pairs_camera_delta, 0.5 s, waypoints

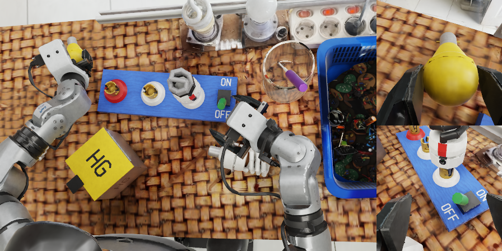R 72 -20 764, -64 -40 65, 56 -83 3, 73. L -258 -154 888, -20 -64 75, 91 -40 -10, 52. Camera 853, -18 -15 -97

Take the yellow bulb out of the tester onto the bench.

R: position x=+0 y=+0 z=+0 grip=-1 | L: position x=-3 y=+2 z=+7 rotation rx=+0.2 ry=-0.9 rz=-1.9 grip=-11
